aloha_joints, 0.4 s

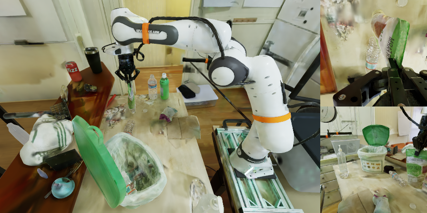R joints -23 34 -3 -59 12 87 -121, 644 -251 264, -2 20 -98, -100 -8 1, 5. Camera 455 408 727, 2 -73 -68, -100 -3 0
[-0.410, 0.590, -0.053, -1.034, 0.208, 1.510, -2.111, 0.06]

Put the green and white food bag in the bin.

[-0.418, 0.591, -0.039, -1.029, 0.212, 1.507, -2.106, 0.00]
